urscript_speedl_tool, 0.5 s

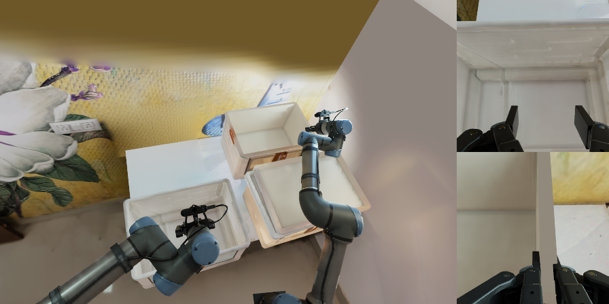R 635 1079 980, -18 78 60, 96 0 29, 12. L -13 955 324, -15 84 53, 96 -1 29, 58. Camera 1342, 11 81 57, 99 -13 0

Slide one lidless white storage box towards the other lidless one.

speedl(in_tool([-0.021, -0.001, -0.029, -0.03, 0.00, 0.04]), a=5) # right
rq_move(255) # right
speedl(in_tool([0.000, 0.000, 0.000, 0.00, 0.00, 0.00]), a=5) # left
rq_move(87) # left
